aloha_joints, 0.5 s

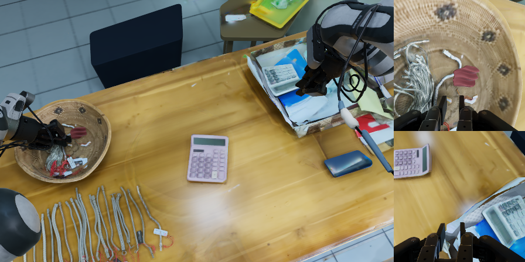R joints -15 8 -4 -127 35 133 -107, 550 -411 200, 20 37 -91, 88 -47 0, 26. L joints 13 59 -8 -71 -32 117 30, 723 274 34, -3 -59 -81, -4 -81 59, 22. Camera 62 85 1039, 47 -18 -86, -35 -94 0
[0.232, 1.034, -0.136, -1.232, -0.563, 2.042, 0.517, 0.24, -0.258, 0.142, -0.077, -2.211, 0.615, 2.320, -1.859, 0.29]

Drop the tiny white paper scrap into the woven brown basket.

[0.234, 1.029, -0.137, -1.234, -0.562, 2.039, 0.511, 0.25, -0.258, 0.142, -0.076, -2.211, 0.615, 2.320, -1.859, 0.29]
